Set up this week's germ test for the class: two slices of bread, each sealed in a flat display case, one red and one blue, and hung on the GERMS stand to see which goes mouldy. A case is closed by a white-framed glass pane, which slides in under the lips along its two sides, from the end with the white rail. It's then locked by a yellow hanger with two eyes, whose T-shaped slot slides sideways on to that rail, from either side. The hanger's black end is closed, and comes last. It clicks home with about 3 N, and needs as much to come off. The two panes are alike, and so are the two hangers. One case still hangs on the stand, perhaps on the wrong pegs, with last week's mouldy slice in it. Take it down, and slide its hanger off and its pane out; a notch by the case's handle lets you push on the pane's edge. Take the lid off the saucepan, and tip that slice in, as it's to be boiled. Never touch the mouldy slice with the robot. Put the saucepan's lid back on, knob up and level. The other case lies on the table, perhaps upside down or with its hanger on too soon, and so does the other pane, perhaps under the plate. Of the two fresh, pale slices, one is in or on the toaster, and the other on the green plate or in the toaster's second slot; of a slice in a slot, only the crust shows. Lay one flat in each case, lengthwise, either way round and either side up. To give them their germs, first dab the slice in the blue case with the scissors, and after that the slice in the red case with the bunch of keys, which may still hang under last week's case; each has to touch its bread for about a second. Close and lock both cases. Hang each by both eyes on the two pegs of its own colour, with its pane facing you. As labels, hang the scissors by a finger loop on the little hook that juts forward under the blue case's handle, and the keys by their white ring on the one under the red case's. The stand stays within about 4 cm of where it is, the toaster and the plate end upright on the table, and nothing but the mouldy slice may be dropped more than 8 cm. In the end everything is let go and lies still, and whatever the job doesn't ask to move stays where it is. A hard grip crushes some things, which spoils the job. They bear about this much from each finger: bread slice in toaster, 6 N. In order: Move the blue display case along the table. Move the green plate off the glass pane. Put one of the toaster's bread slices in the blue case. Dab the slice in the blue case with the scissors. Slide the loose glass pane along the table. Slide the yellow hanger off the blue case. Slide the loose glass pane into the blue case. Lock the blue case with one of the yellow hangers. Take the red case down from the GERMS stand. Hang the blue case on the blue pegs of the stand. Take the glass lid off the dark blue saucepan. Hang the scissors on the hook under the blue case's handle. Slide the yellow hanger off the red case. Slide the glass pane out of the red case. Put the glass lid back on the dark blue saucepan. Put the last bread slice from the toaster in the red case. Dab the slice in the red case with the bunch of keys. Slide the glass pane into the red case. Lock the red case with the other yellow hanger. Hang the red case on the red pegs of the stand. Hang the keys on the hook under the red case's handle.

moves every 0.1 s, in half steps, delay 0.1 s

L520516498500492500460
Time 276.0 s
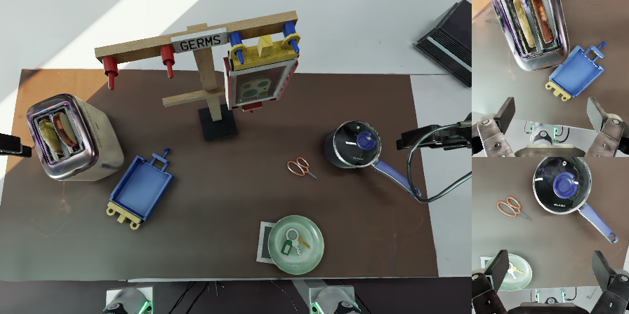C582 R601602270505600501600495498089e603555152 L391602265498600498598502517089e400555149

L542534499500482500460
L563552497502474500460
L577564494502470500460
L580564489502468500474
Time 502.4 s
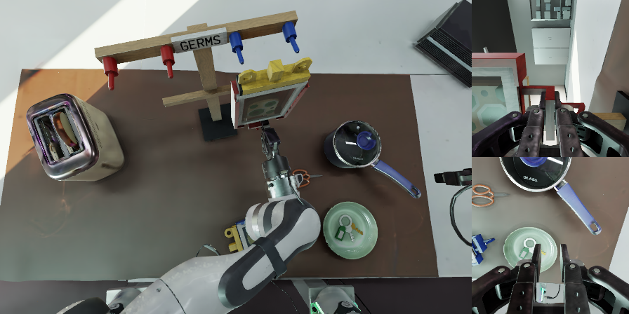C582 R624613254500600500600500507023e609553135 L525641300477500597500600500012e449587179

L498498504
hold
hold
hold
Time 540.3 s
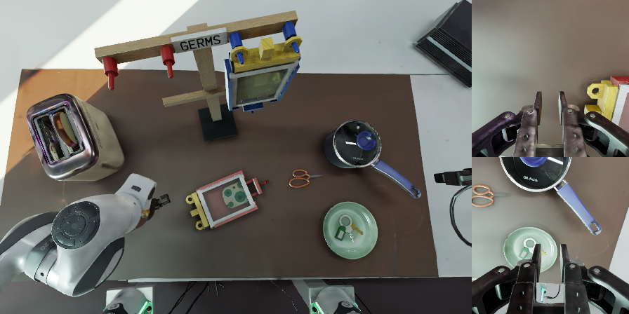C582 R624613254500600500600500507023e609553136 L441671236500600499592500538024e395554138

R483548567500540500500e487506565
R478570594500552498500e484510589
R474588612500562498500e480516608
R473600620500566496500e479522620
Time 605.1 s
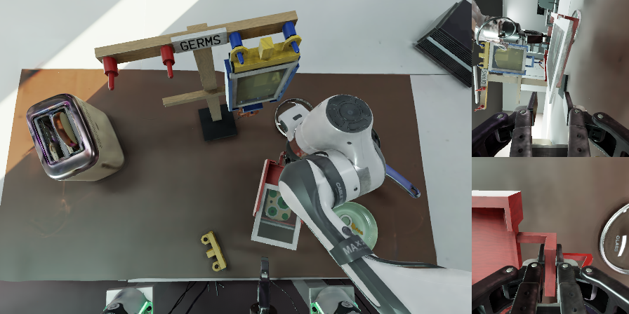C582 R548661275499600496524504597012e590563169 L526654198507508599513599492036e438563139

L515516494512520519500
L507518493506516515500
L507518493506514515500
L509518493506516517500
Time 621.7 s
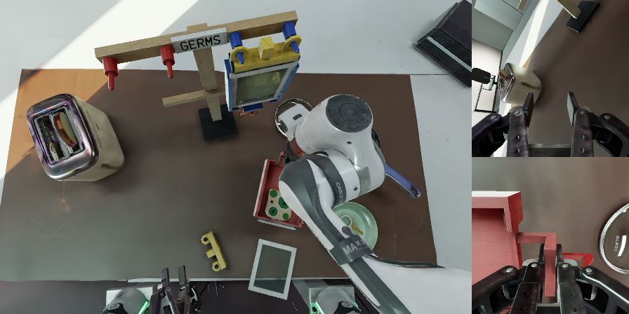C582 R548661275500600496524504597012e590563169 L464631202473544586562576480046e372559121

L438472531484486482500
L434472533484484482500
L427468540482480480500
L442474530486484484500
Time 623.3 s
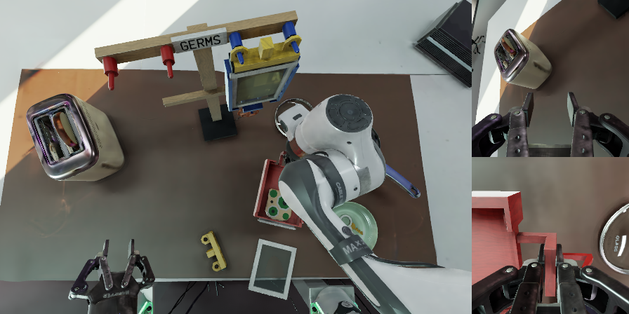C582 R548661275500600496524504597012e590563169 L438619220466564569581557486046e356569115

L481484508493494493500
L485486504493494493500
L490490503492496495500
L492492499494496495500
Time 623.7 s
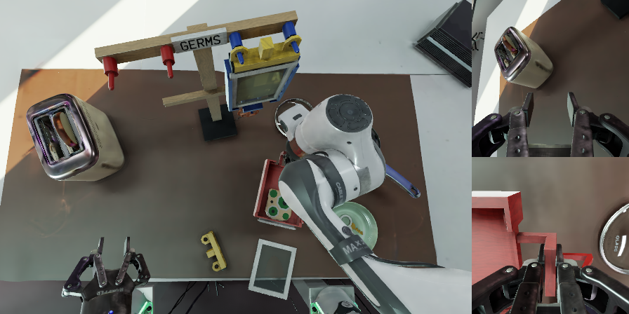C582 R548661275500600496524504597012e590563169 L436618222466565568582556487046e356569114

L494492499494498495500
L494492499494498495500
L494492499494498495500
L494492499
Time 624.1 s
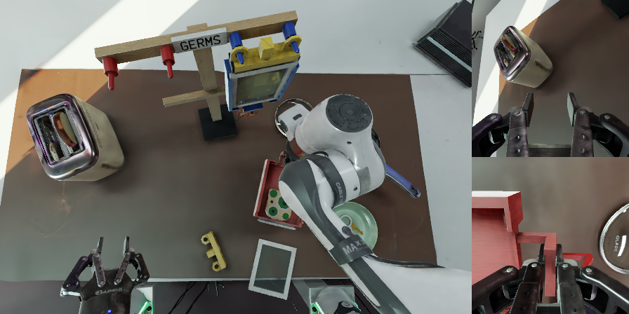C582 R548661275500600496524504597012e590563169 L436618222466566567582555487046e355570114

L496494498
L496498498
L498500496
hold
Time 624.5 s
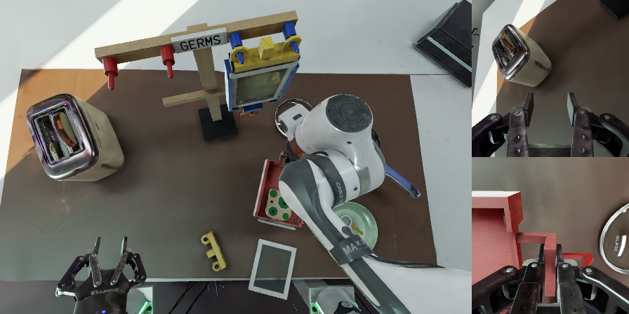C582 R548661275500600496524504597012e590563169 L435617222467568566583553486046e355570114

hold
L500500502498498502500e508494503
L495498511492492501500e526482501
L485494527484482498500e554466500
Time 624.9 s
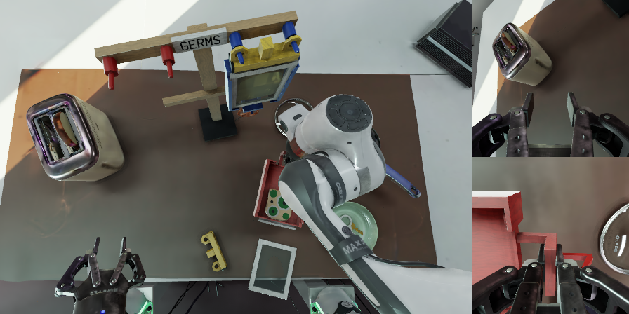C582 R548661275500600496524504597012e590563169 L435617222467568565583553487046e355570114

L474492550474470495500e590446502
L465490577466460494500e631426514
L460494604461452492500e667412536
L456500630457446487500e692410569
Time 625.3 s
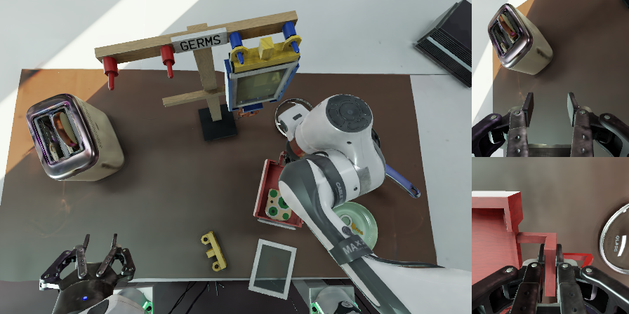C582 R548661275500600496524504597012e590563169 L428615226464580548589545492046e365565114

L451510656456442481500e702416606
L442520679458440475500e696432644
L428530699463440472500e678454678
L411542712469442466500e647478705
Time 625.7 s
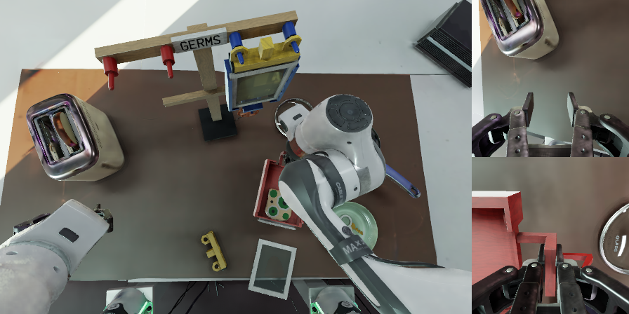C582 R548661275500600496524504597012e590563169 L419615241466592521594533506046e385556122

L390552715476446465500e611504719
L373562709484450464500e572526721
L362566696490454467500e540542710
L360568676495460471500e513554691
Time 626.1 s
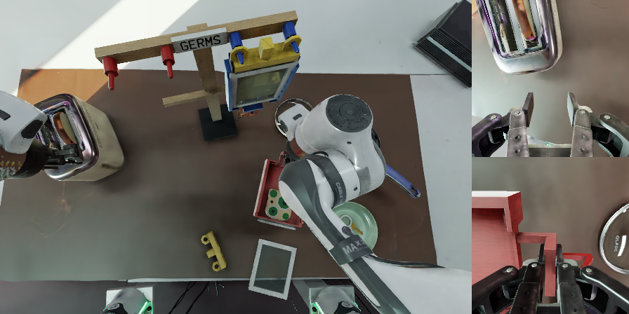C582 R548661275500600496524504597012e590563169 L403620268485599502595514528046e399555146

L367566650498466478500e494558666
L388562619498474482500e483556635
L422552586499482488500e483546601
L458540556499488494500e489534567
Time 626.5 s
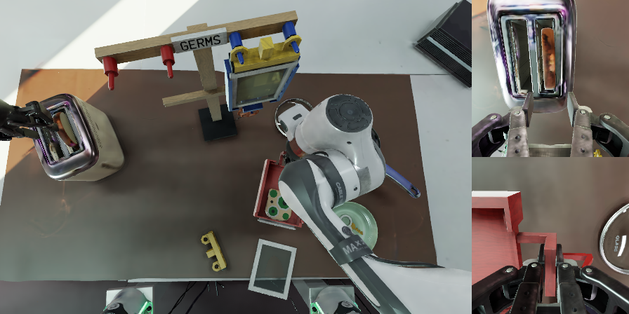C582 R548661275500600496524504597012e590563169 L383626286498600501590501543046e400560166

L482532534496492500500
L494528521496494502500
L494528515496494502500
L489532513496494502500
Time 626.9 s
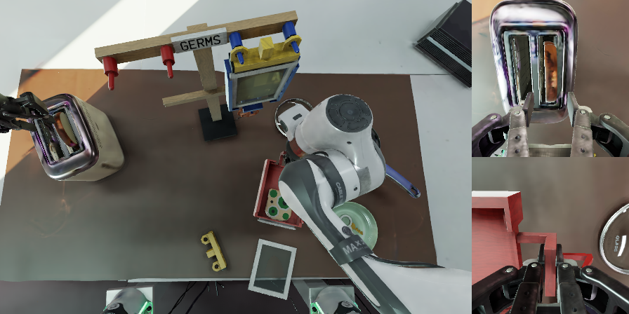C582 R548661275500600496524504597012e590563169 L381626290500600502590499544046e399562170

L487534513494494501500
L487532513496494502500
L489522511496494502500
L495510508
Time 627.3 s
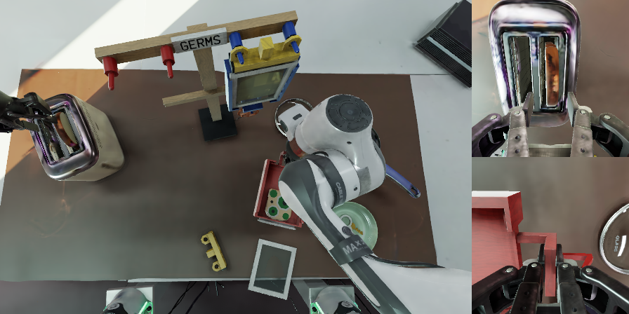C582 R548661275500600496524504597012e590563169 L380630291500600500589500545046e399563172

L500500504
L500494500
L500492496
L499496494
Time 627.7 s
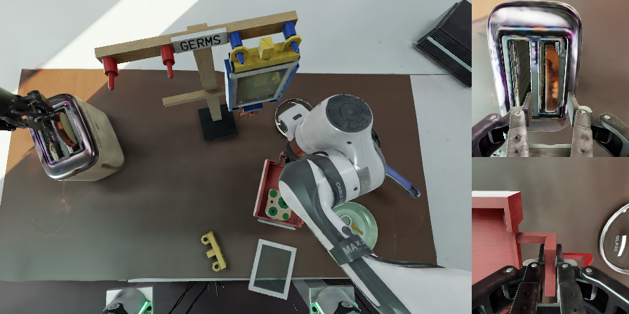C582 R548661275500600496524504597012e590563169 L380631293500600499589501546046e399564174

L499498494
L499500494
L499500494
L499500494
L501500494
L500500496
R501498506502500502490e502500502 L500500496
R504498523503500506490e507504509 L500500496
R509494547506498515490e516508522 L500500496
R518488576507498525490e526516535 L500500496
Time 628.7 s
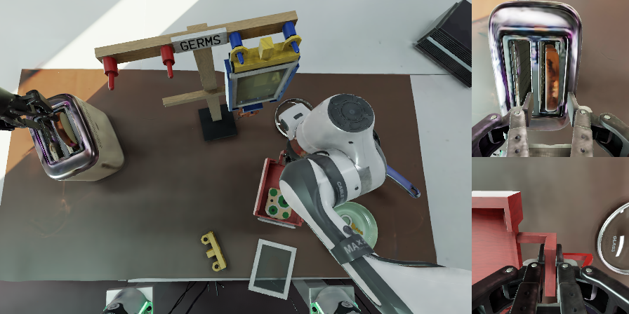C582 R548661277498600497523503597012e591563169 L380630293500600499589501546046e399564174

R531480606512498536490e539522549 L500500496
R542468629515498546490e554528556 L500500496
R558454647523500551490e568532560 L500502496
R579438658528504553490e580536559
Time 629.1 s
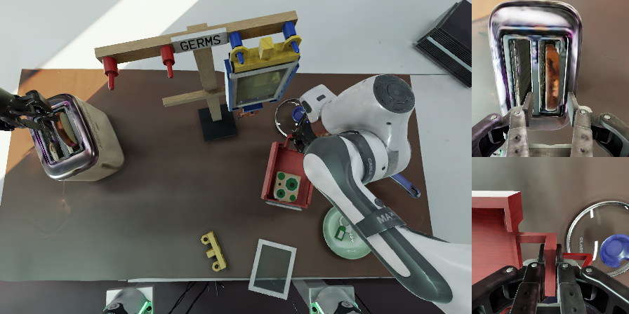C582 R555657292483598505521499598012e597565175 L380630292500600499589501546046e399564174

R599422662534506554490e591538552
R618406658539510552490e596538543
R633396647543512549490e597536533
R637392628544514543490e592534522
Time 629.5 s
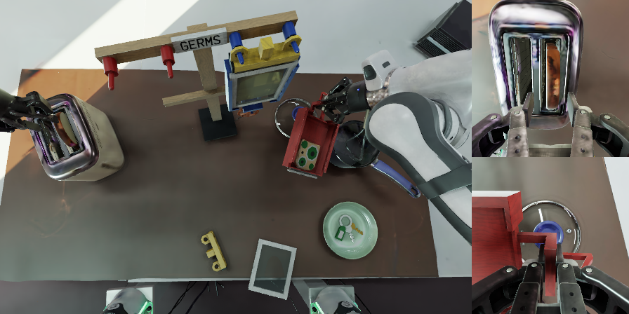C582 R575646316461589524526486595012e611570181 L380630292500600499589501546046e399564174

R629396605540514539490e581530515
R604412580533512532490e565526509
R563436553524508523490e541520509
R516462534512504517490e521514508
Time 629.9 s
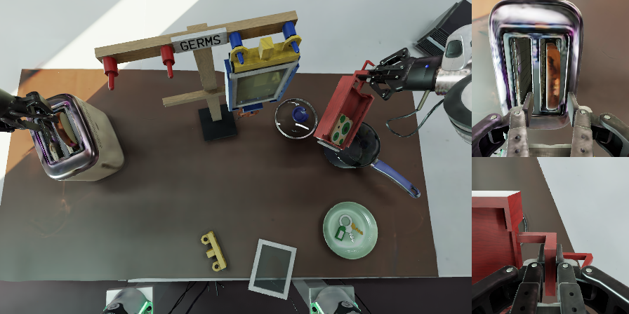C582 R599631331451575544536471589012e623573182 L380630292500600499589501546046e399564174

R484482520507502513490
R468490513503500510490
R469494509503500508490
R475494507501500508490
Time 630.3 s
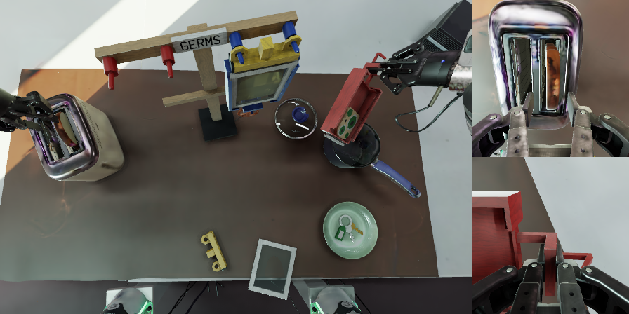C582 R602628333450572547538469587012e626574182 L380630292500600499589501546046e399564174

R479496508501500508490
R483498506501500506490
R487500507
R493500505
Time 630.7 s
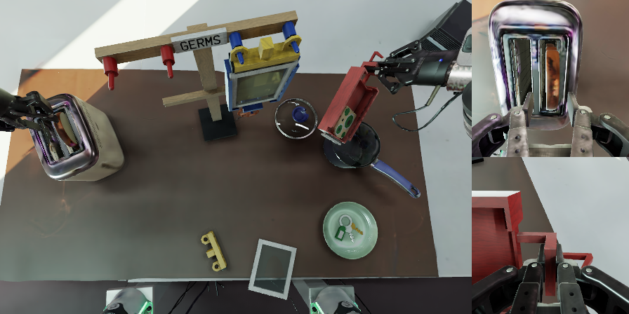C582 R600628333447571548539470587012e625575183 L380630292500600499589501546046e399564174

hold
hold
R504500500
R504500498
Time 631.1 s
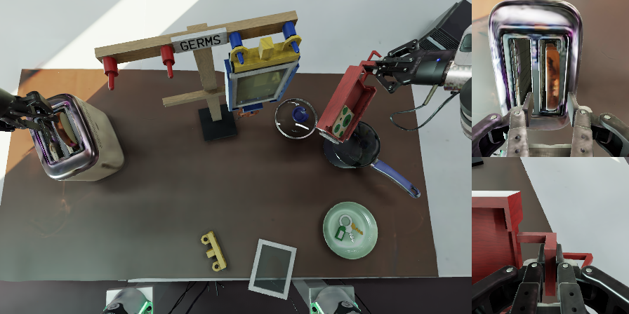C582 R599628334447570548539470587012e625575183 L380630292500600499589501546046e399564174

hold
hold
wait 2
R501494492507496507490
R502488484515492514490
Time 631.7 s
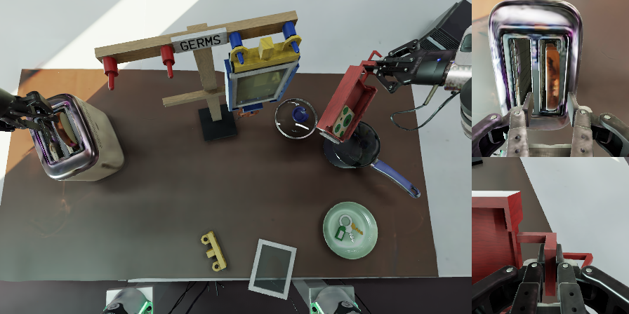C582 R599628334447569548539470587012e626575183 L380630292500600499589501546046e399564174

R507484475524488521490
R512484461529486525490
R517486456529484531490
R519490452528482535490
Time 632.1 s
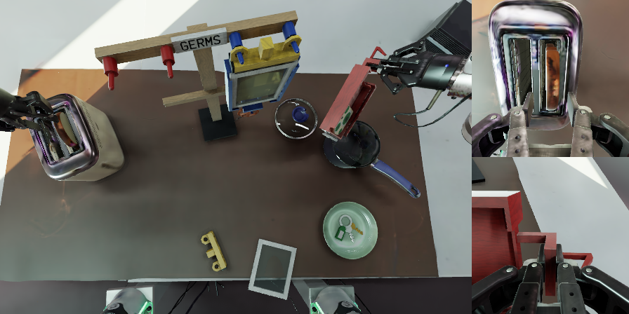C582 R600624333436555553537463585012e630575181 L380630292500600499589501546046e399564174

R519496456524480539490
R516498462522476543490
R516496468520476542490
R515492473519476544490
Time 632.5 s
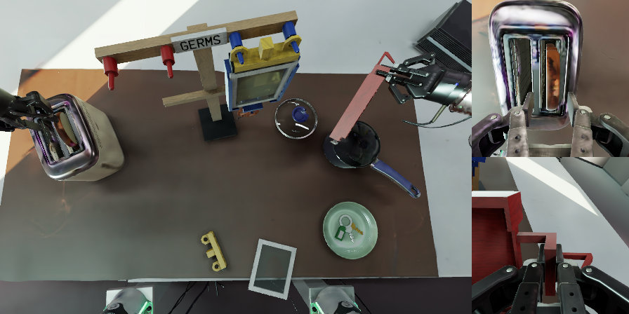C582 R604624327421533552537458583012e640578177 L380630292499600499589501546046e399564174

R512486479520478542490
R512480483520478540490
R514476485518480538490
R514474485516482538490
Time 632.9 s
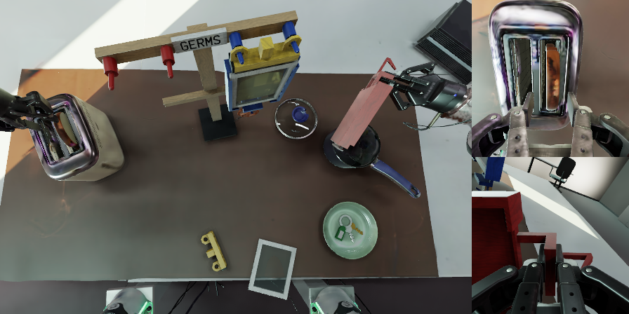C582 R607625325413517546536458583012e649585179 L380630292499600499589501546046e399564174

R516472486516482536490
R516472484516482536490
R518472484516482536490
R520474484516484536490
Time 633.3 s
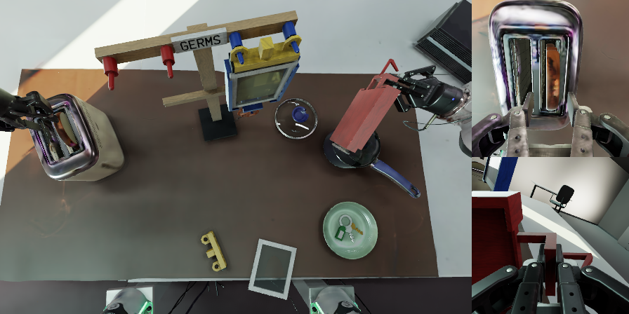C582 R609625323408500540536457583012e654594181 L380630292499600499589501546046e399564174

R522476486516484536490
R522478486516484536490
R521478488516482538490
R519480490516482536490
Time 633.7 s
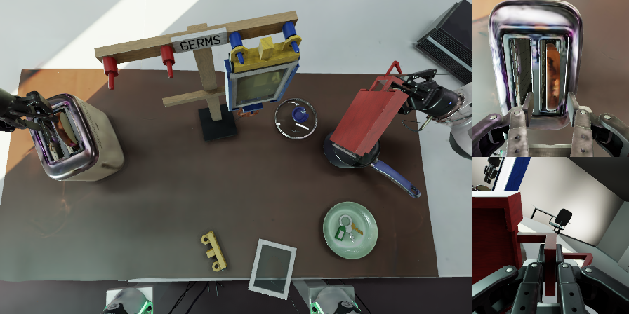C582 R612625321407484533536456582012e658605184 L380630292499600499589501546046e399564174

R519482492516482536490
R519484494514484534490
R513484495511488525490
R510482497506492517490
